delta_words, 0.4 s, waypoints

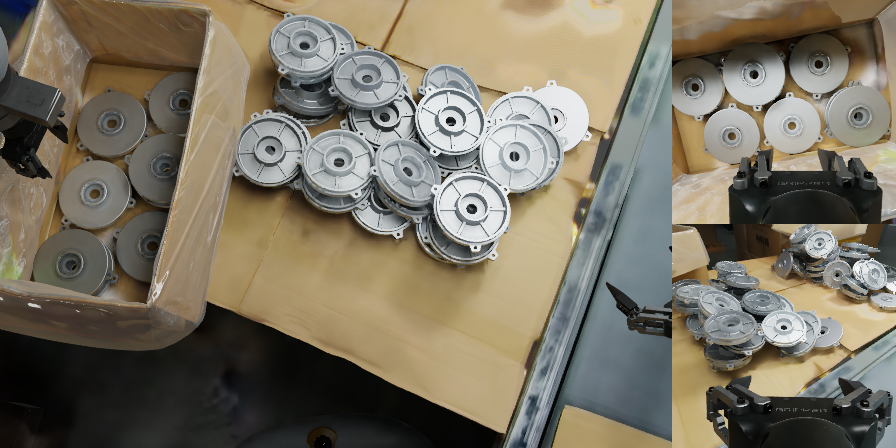R 412 972 222, -40 57 72, 88 0 48, 102. L -394 963 375, 0 100 1, -31 0 -95, 54. Camera 1140, 0 96 28, 100 0 0

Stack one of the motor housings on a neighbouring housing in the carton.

L right 6 down 147 near 2 cw 5 close 1
